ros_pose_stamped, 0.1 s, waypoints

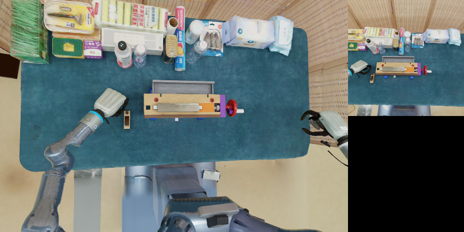R 346 -427 241, -7 57 -82, 99 10 -1, 29, tips -18 96 116, -36 120 140, -40 78 98, -55 78 85, -68 79 71. L 412 286 80, -25 -40 -88, 86 -51 -1, 0, tips -8 101 105, 11 105 140, 17 79 86, 33 80 75, 51 81 71. Camera 352 246 948, 4 -20 -98, -1 -98 20
right_pose: {position: {x: 0.3457, y: -0.4274, z: 0.2408}, orientation: {x: -0.640, y: -0.706, z: -0.199, w: 0.229}}
right_gripper: {position: 0.0287}
right_thumb: {thumb_x: -0.0175, thumb_y: 0.0965, thumb_z: 0.1162}
right_index: {index_x: -0.0356, index_y: 0.1196, index_z: 0.1403}
right_middle: {middle_x: -0.0397, middle_y: 0.0783, middle_z: 0.0985}
right_ring: {ring_x: -0.0545, ring_y: 0.0776, ring_z: 0.0846}
right_little: {little_x: -0.0683, little_y: 0.0792, little_z: 0.0708}
left_pose: {position: {x: 0.4125, y: 0.2863, z: 0.0802}, orientation: {x: 0.843, y: 0.479, z: -0.214, w: 0.117}}
left_gripper: {position: 0.0000}
left_thumb: {thumb_x: -0.0083, thumb_y: 0.1011, thumb_z: 0.1048}
left_index: {index_x: 0.0108, index_y: 0.1054, index_z: 0.1404}
left_middle: {middle_x: 0.0167, middle_y: 0.0793, middle_z: 0.0864}
left_ring: {ring_x: 0.0328, ring_y: 0.0802, ring_z: 0.0752}
left_little: {little_x: 0.0512, little_y: 0.0807, little_z: 0.0705}

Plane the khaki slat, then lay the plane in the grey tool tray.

right_pose: {position: {x: 0.3452, y: -0.4269, z: 0.2407}, orientation: {x: -0.640, y: -0.705, z: -0.200, w: 0.231}}
right_gripper: {position: 0.0356}
right_thumb: {thumb_x: -0.0173, thumb_y: 0.0969, thumb_z: 0.1154}
right_index: {index_x: -0.0356, index_y: 0.1187, index_z: 0.1400}
left_pose: {position: {x: 0.4089, y: 0.2801, z: 0.0591}, orientation: {x: 0.844, y: 0.477, z: -0.215, w: 0.119}}
left_gripper: {position: 0.0340}
left_thumb: {thumb_x: -0.0075, thumb_y: 0.1002, thumb_z: 0.1091}
left_index: {index_x: 0.0112, index_y: 0.1093, index_z: 0.1424}
left_little: {little_x: 0.0512, little_y: 0.0807, little_z: 0.0704}
